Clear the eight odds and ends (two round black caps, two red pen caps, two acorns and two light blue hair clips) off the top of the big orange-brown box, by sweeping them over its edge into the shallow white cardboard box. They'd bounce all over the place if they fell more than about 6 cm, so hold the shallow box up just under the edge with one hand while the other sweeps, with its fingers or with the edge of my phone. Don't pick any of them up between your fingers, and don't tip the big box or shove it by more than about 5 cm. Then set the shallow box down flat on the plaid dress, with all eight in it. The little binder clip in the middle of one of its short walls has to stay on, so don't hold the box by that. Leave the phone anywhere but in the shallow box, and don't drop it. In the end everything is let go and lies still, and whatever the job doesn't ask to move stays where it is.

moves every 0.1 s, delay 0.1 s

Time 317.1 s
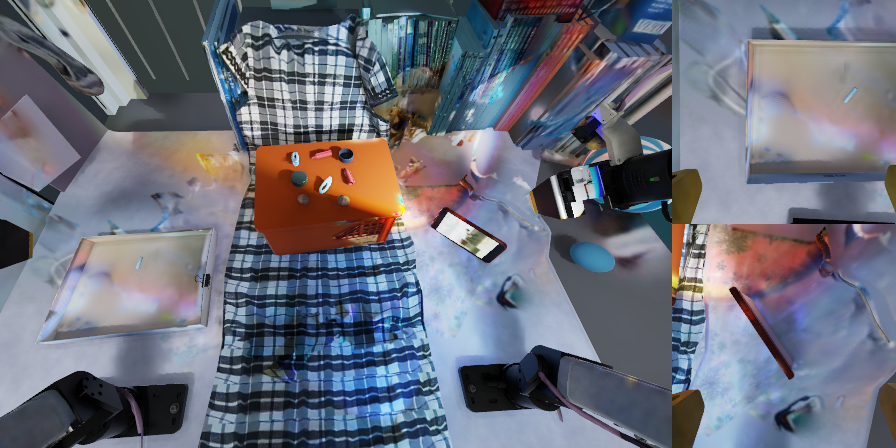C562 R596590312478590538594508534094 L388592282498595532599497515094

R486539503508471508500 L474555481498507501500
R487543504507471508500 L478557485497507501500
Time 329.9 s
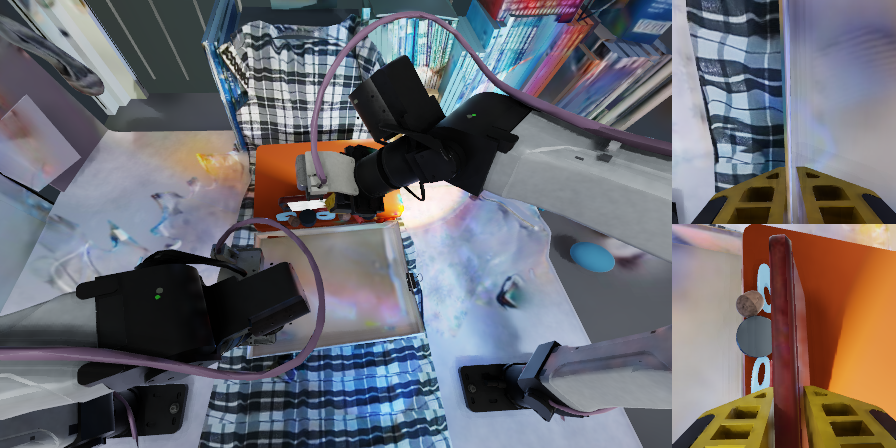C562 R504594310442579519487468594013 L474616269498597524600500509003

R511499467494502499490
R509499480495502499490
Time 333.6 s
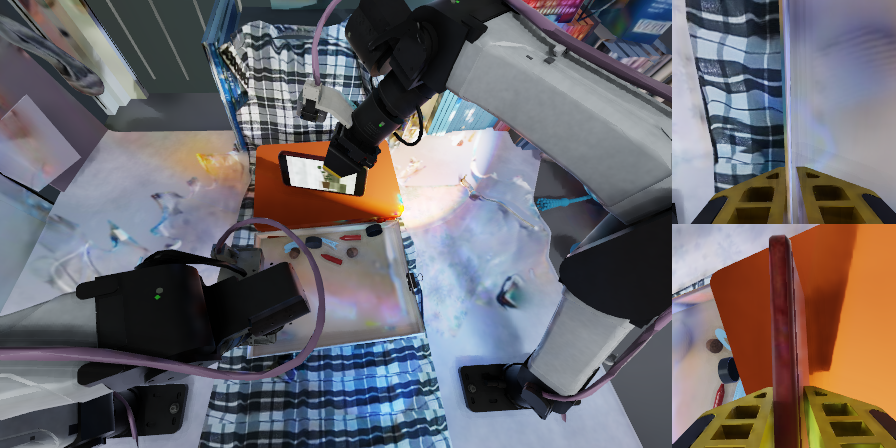C562 R503588323444583497518516597013 L475616269498597524600500509003

R500503500 L497503494
R500505500 L495506488
R500508500 L494514485
R501511500 L495518484
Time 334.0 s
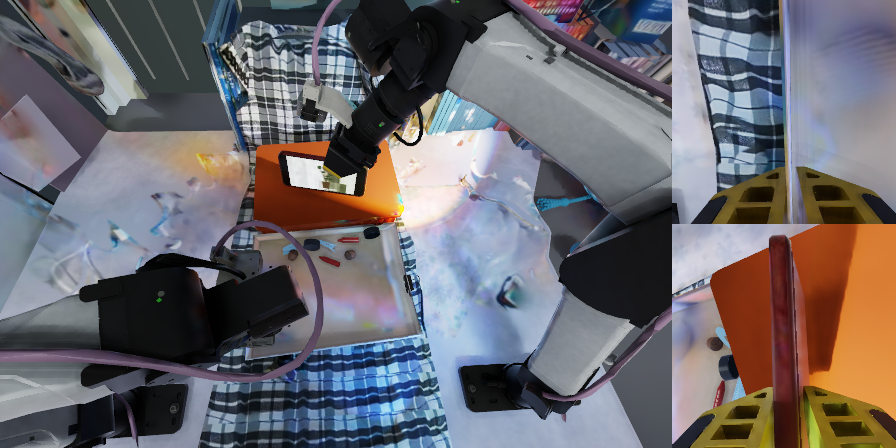C562 R503588323444583497518516597013 L473618267497597523600501509003

R500511501 L498524490
R500508501 L502527495
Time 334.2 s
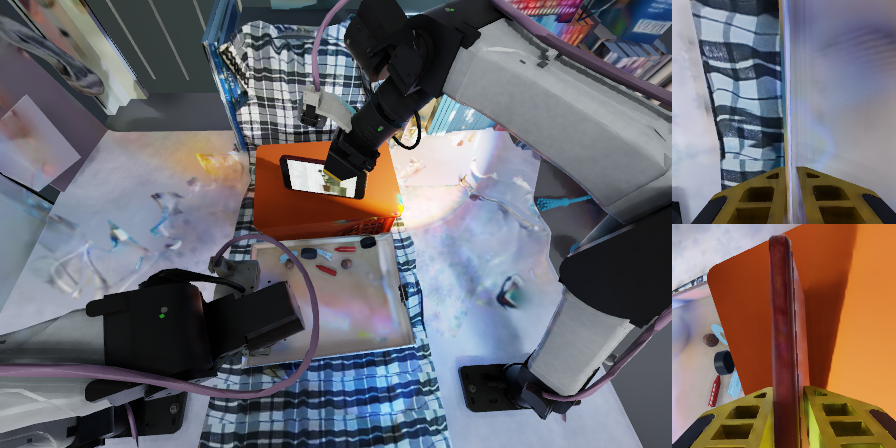C562 R504590322445583496519517597013 L472622265496597523600503508003

R499505502503500501490 L504528499501498497497
R499505502503500501490 L507528500501499497497
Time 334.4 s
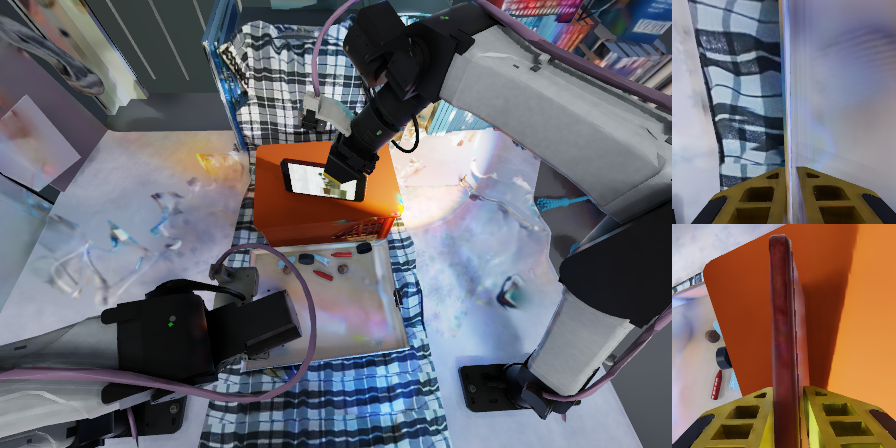C562 R504592322445583496519517597013 L471627264496597523600502509003

R500504502503500501490 L507525500
R500503502503500502490 L506521500
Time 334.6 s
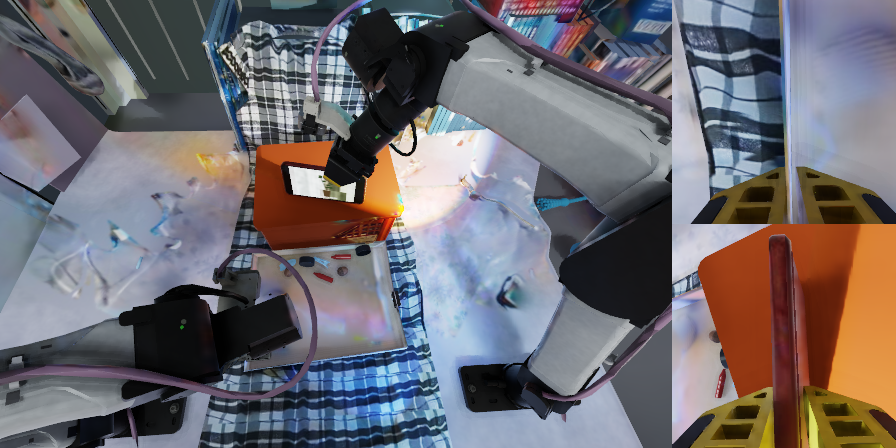C562 R504594322445584495519518597013 L471630264496597523600502509003

R500503501503500502490 L506516500
R501503501503500501490 L505515499
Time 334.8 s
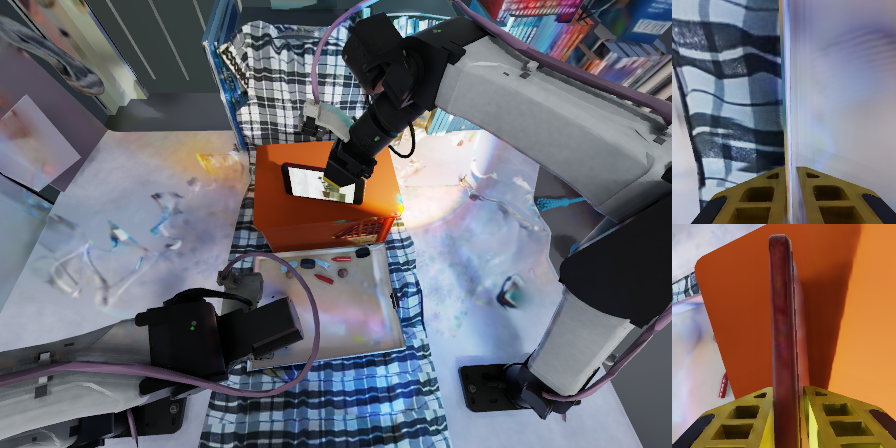C562 R503595323445583495519518597013 L471633264497597523600501509003

R502502500503500500490 L503511499
R502502500 L502507498
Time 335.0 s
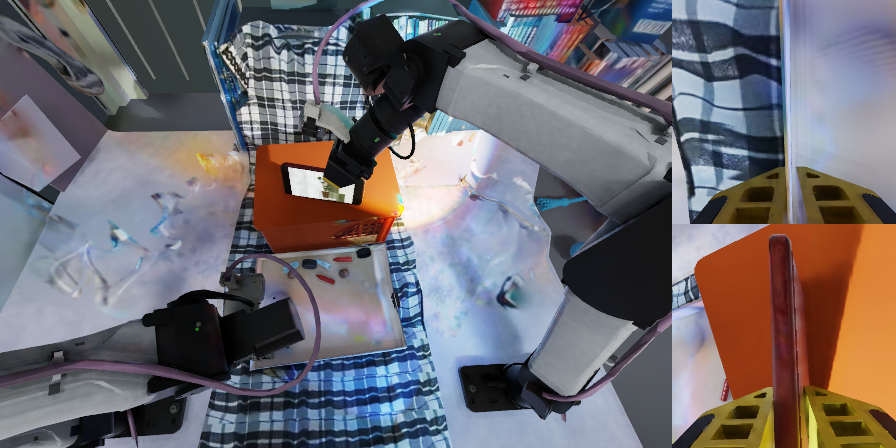C562 R503595323444583496518518597013 L472635264498597523600500509003

R502501500 L502504498
R502502500 L501503497
